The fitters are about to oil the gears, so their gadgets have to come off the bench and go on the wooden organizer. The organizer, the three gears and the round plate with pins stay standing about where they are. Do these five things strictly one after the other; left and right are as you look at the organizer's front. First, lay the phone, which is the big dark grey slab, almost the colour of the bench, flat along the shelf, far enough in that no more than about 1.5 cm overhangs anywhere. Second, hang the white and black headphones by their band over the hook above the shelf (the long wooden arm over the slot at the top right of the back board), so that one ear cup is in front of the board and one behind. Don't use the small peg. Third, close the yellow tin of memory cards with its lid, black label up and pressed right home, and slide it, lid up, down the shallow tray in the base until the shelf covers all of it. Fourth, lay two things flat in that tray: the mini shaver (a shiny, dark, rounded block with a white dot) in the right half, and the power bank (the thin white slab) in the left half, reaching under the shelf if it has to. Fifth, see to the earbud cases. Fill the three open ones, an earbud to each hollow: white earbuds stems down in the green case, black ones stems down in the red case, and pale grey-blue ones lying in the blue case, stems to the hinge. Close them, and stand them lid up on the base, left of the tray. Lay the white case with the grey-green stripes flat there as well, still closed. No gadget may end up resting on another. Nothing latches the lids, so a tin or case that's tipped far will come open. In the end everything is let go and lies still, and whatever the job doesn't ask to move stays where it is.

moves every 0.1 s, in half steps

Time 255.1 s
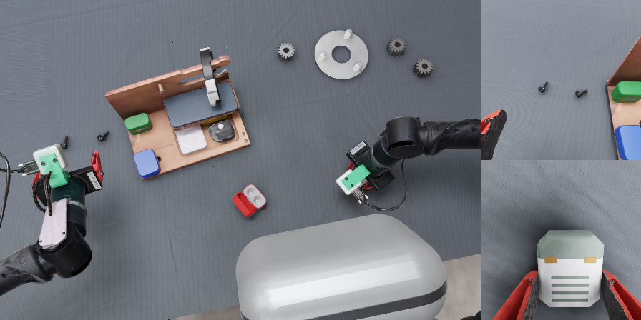C576 R571755302486598489440500580043 L418707302474560576595502531099

R498500500500500500460
R498500500500500500460
R498500500500500500460
R500484500
R500466500
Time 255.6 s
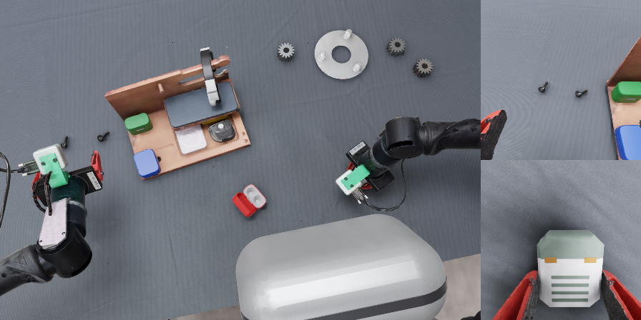C576 R571755301486598489440500580043 L418707302474560576595502531099

R487446491
R476432489
R481452494
R491478502
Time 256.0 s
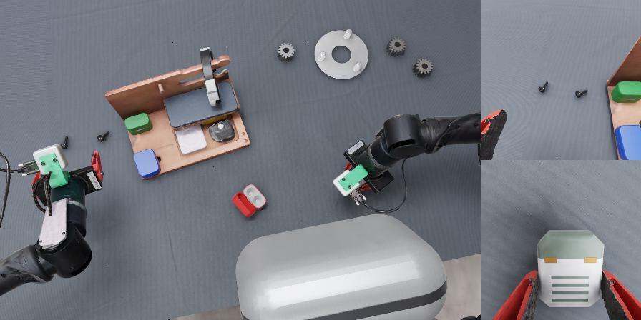C576 R567746299486598489440500580043 L418707302474560576595502531099

R502492502
R504494501
R504494501
R504494501
R502496500
hold
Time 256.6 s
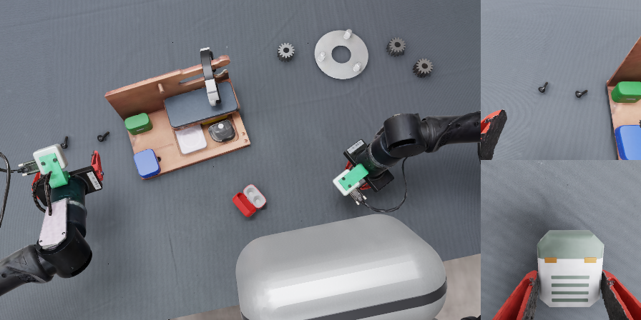C576 R567746300486598489440500580043 L418707302474560576595502531099

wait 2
R485504493500492500490
R444514473498472500490
R392524447498448500490
R348528420498432502490
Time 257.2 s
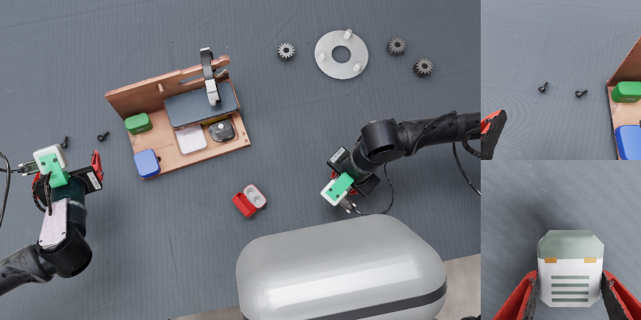C576 R557748295491599487424501565043 L418707302474560576595502531099

R332524399497428504490
R349514398497436506490
R391506422499454506490
R443502459499478504490
